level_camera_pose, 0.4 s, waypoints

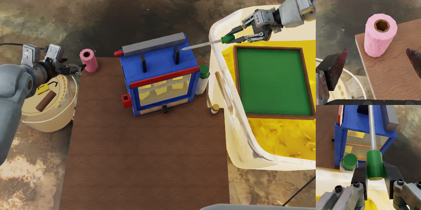R 216 699 525, -78 63 2, -25 -34 90, 21. L -298 860 542, 32 70 64, 93 -9 -36, 79. Camera 969, 0 92 40, 100 0 0
R554675381422563502475466590021 L425715385532570564593491464079

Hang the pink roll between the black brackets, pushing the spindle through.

R554675381422562502474465590000 L430716387524567570595500467080
